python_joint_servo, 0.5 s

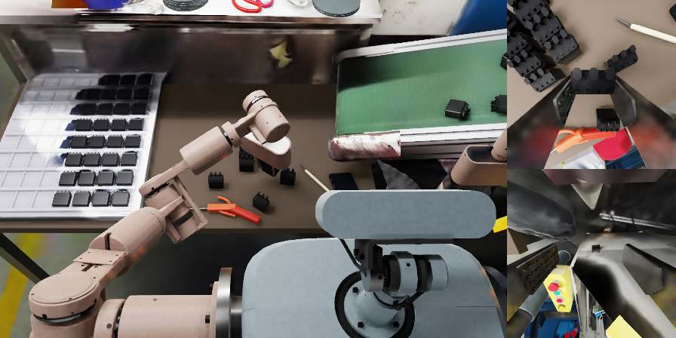R joints -53 65 90 -104 30 139 10, 425 -422 110, 1 -2 -100, -3 -100 2, 82. L joints -140 -101 147 -71 -31 96 -25, 541 96 78, 17 -12 -98, -57 -82 0, 41. Camera -140 137 1041, 57 0 -82, 0 -100 0
right.servo_j([-0.921, 1.130, 1.568, -1.809, 0.522, 2.421, 0.173])
right.gripper.move(0.082)
left.servo_j([-2.435, -1.771, 2.572, -1.233, -0.542, 1.667, -0.441])
left.gripper.move(0.041)

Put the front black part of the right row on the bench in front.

left.servo_j([-2.450, -1.775, 2.566, -1.274, -0.555, 1.711, -0.466])
left.gripper.move(0.038)
